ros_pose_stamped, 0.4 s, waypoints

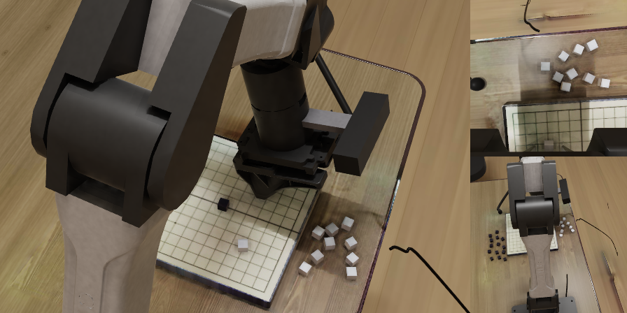R 351 -30 31, -4 -25 -97, -100 8 2, 31. Camera -99 -167 697, 56 22 -80, 36 -93 0
pose: {position: {x: 0.3506, y: -0.0297, z: 0.0306}, orientation: {x: 0.674, y: -0.727, z: 0.079, w: 0.103}}
gripper: {position: 0.0310}

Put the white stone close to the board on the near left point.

pose: {position: {x: 0.3369, y: -0.0401, z: 0.0701}, orientation: {x: 0.746, y: -0.655, z: 0.079, w: 0.093}}
gripper: {position: 0.0235}
